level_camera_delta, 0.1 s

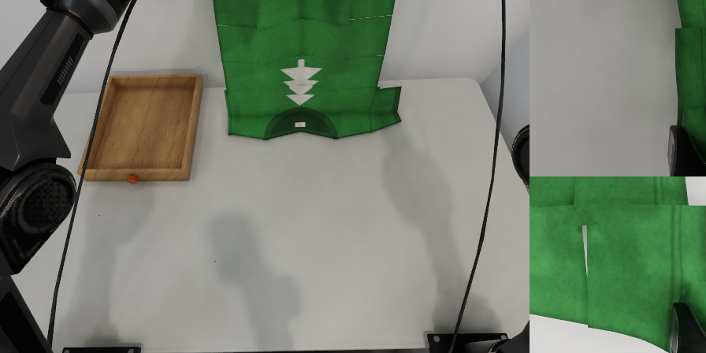R 174 219 536, -9 56 83, 1 -83 56, 12. L -76 236 545, 20 43 88, -4 90 -43, 12. Camera 621, -3 87 49, 100 4 0

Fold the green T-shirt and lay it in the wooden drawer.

R506437502521501501488 L496426509528500497488
